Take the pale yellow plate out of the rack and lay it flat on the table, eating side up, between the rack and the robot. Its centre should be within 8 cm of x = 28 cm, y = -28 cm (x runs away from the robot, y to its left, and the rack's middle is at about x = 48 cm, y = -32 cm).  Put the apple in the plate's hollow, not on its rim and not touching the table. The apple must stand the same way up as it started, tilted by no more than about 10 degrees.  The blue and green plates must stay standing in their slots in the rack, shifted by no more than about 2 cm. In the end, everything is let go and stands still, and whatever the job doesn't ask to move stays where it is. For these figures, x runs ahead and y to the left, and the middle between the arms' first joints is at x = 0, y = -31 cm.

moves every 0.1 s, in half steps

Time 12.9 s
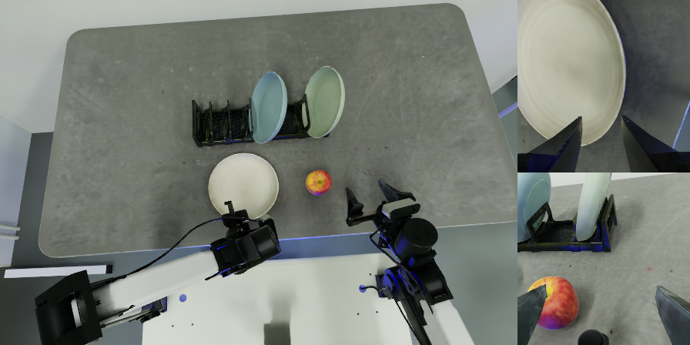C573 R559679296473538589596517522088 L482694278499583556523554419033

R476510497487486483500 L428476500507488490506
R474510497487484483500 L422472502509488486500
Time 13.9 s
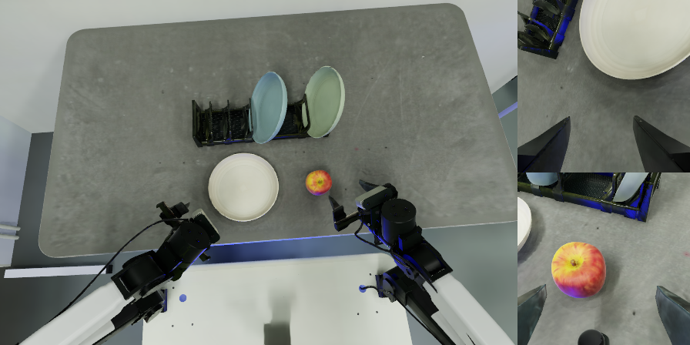C573 R549684294465560572591504541088 L455679282507572569549557434051

R486506499491490489500 L458482502502496494500
R488506499493492490500 L468488500500498494509
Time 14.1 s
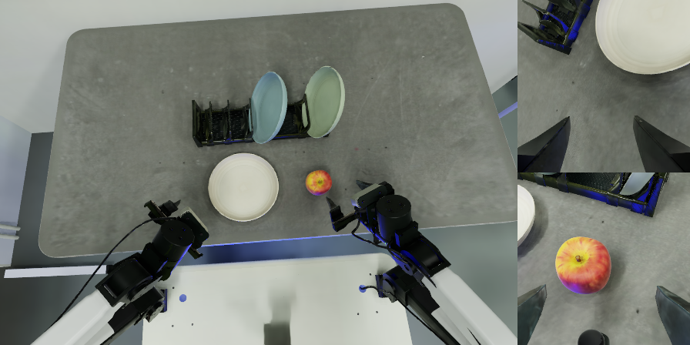C573 R548685294465564569590503544088 L451677283508571570552557437053

R486506499494492492500 L470486500500498494509
R486504499494492492500 L472484502502498494505
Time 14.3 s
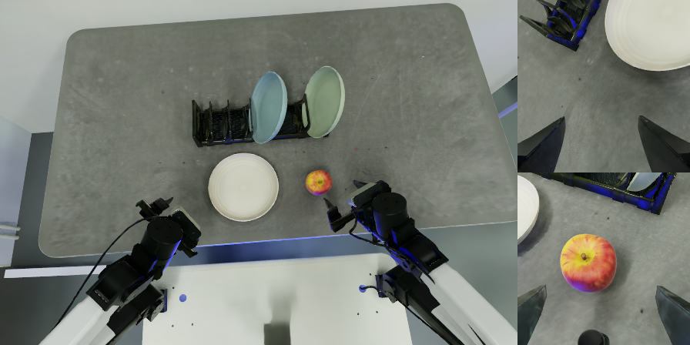C573 R546686293465566566589501546088 L448675284508570571555557439059

R490502499494494494500 L478488501500500494500
R492502500496494494500 L484488501500500496500
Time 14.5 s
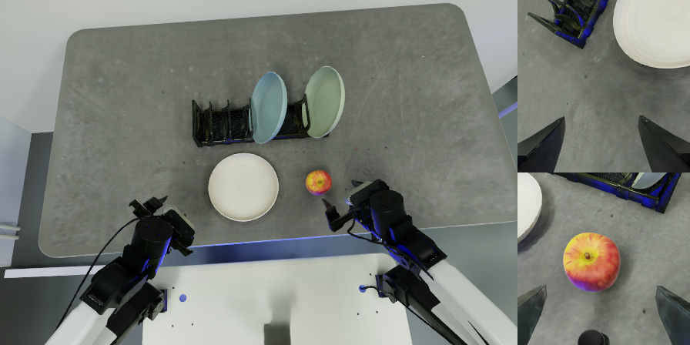C573 R545686293465568564588501548088 L446673284508569572557556440060

R494502500496496496500 L488490499500500496500
R494502500498496496500 L490492497
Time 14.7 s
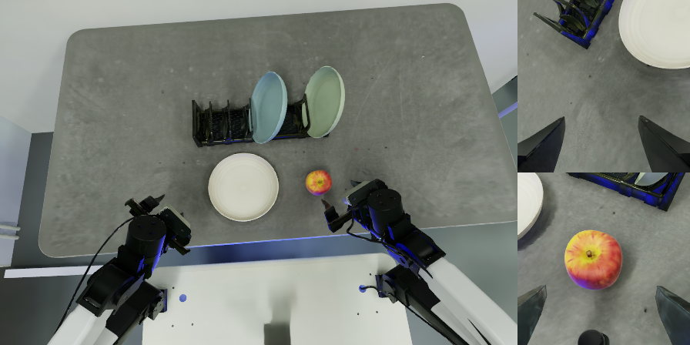C573 R545687293465569563587500549088 L445672285509568573558556441060

R494500500498496496500 L490494497500500496500
R494500500 L490494497
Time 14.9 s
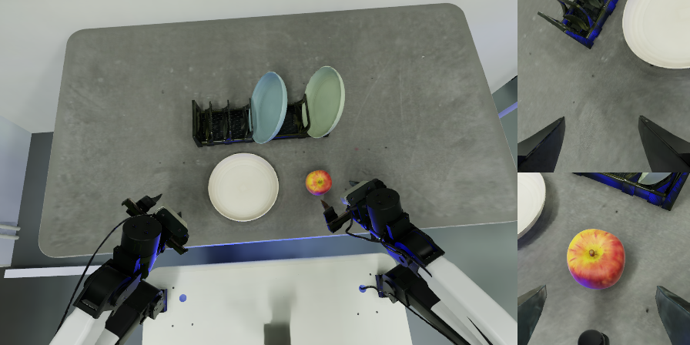C573 R544687293465570562587500550088 L444671285509567573559556442060

R494500502498496496500 L490494499500500496500
R496500502 L494496498
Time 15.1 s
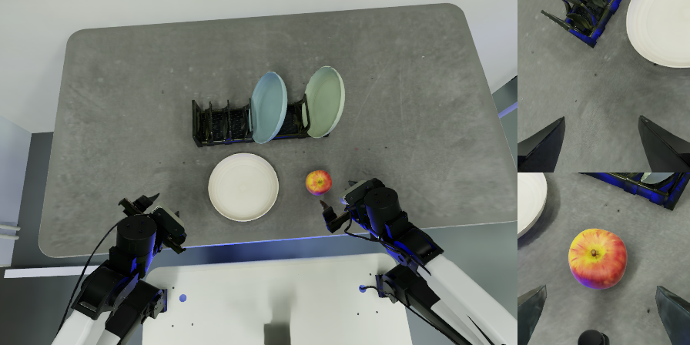C573 R544687293465571561586499551088 L443671285509567574560556442060

hold
L502500496
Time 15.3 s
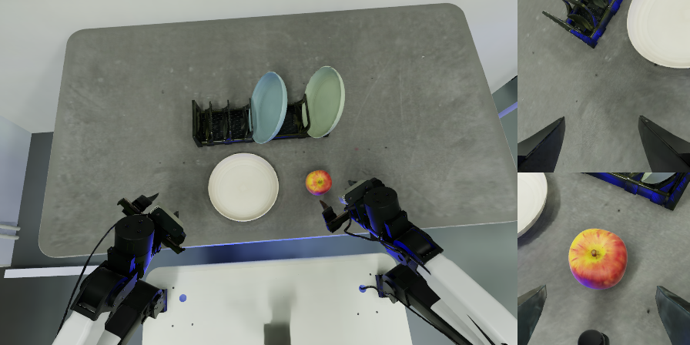C573 R544687293465571561586499551088 L442670285509567574560556442060

L502502496
L502502496
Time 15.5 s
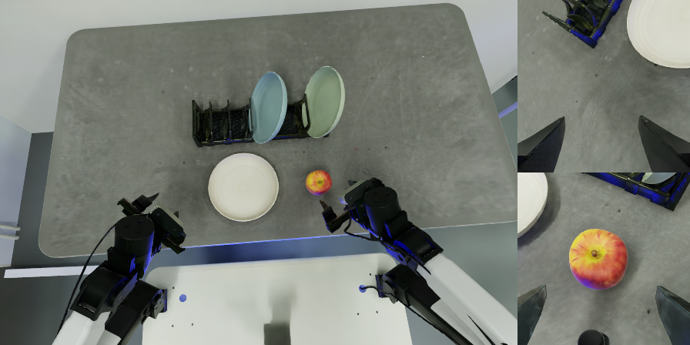C573 R544687293465571561586499551088 L442670285509567574560556442060

L502502496
L502502496
L502500496
L502500496
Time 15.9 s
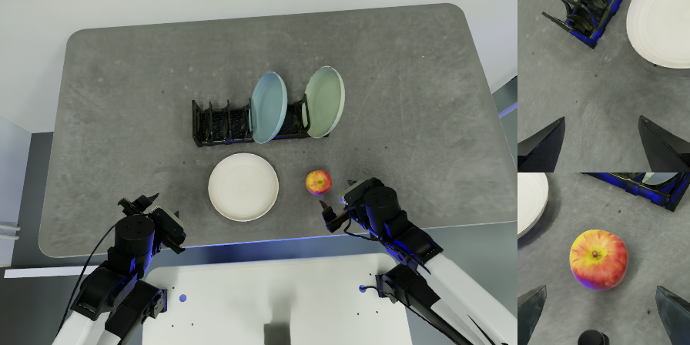C573 R544687293465571561586499552088 L443670285510567574560556442060

hold
L500502496
L500502496
